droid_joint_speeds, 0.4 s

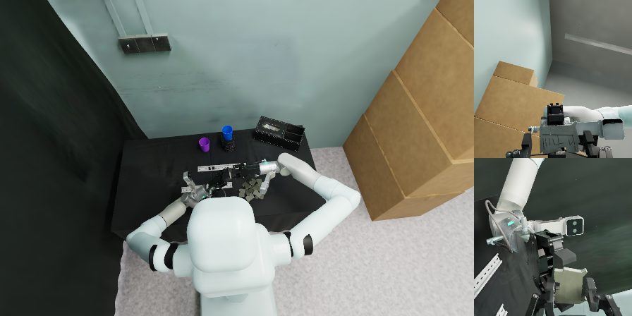R joints 76 58 -98 -93 -9 -54 -8, 387 -30 277, -1 100 -5, 30 5 95, 36. L joints -32 35 68 -80 -90 -32 -62, 384 -7 267, 19 -80 57, -95 0 32, 60. Camera -177 -25 1336, 52 -3 -85, -10 -100 -2

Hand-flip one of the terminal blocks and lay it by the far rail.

[0.00, 0.00, 0.00, 0.00, 0.00, 0.00, 0.00, 0.67, -0.02, -0.01, 0.01, -0.02, 0.02, 0.01, 0.05, 0.19]
